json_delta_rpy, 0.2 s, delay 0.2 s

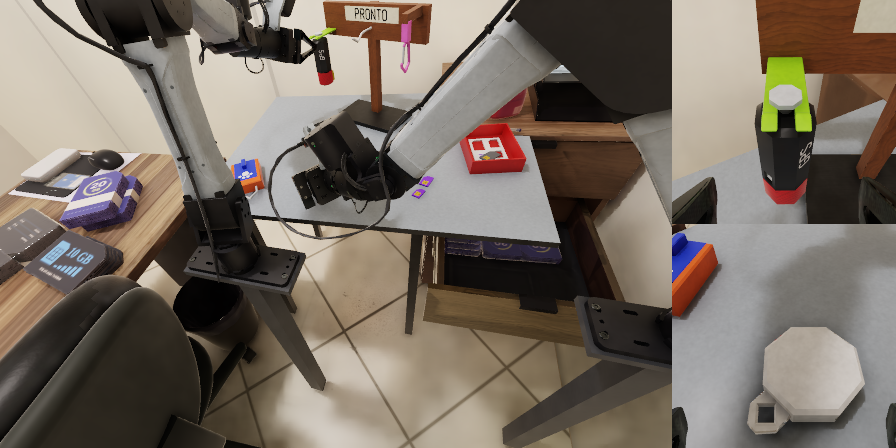R 211 221 54, 61 63 -49, 72 -69 1, 97. L 512 348 203, 86 -37 -35, -40 -92 -1, 68. Camera -241 4 438, 62 29 -73, 28 -95 -14

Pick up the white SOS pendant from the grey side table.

{"right": {"position": {"x": 2.2, "y": 1.1, "z": -2.7}}, "left": {"grip": 0.70}}
